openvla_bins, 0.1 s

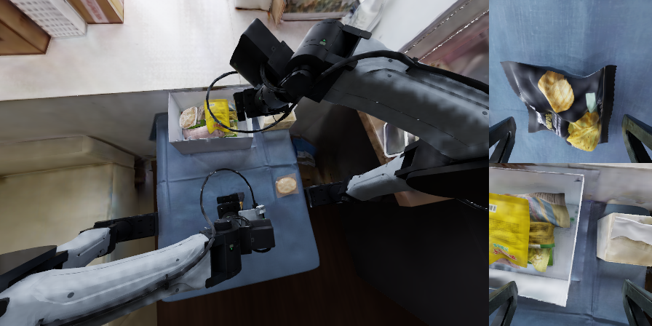R 33 -166 416, -21 -18 96, 96 -23 17, 95. L -41 172 482, -2 3 100, 21 98 -3, 96. Camera 569, 6 -21 -98

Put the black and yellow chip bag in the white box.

136 129 126 125 129 129 249 126 128 132 129 128 127 251
